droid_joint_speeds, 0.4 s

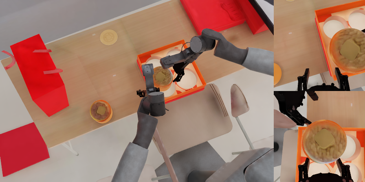R joints 87 38 -88 -71 30 40 64, 542 -141 174, 11 39 -91, 96 -27 0, 70. L joints -79 23 81 -85 -123 52 53, 547 6 170, 44 -26 -86, -49 -87 1, 68. Camera 275 258 1288, 26 -18 -95, -61 -79 -2

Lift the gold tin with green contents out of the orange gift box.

[-0.20, -0.54, 0.31, 0.41, 0.22, 0.34, -0.58, 0.00, -0.14, 0.19, 0.14, 0.59, 1.21, 0.25, -1.64, 0.00]
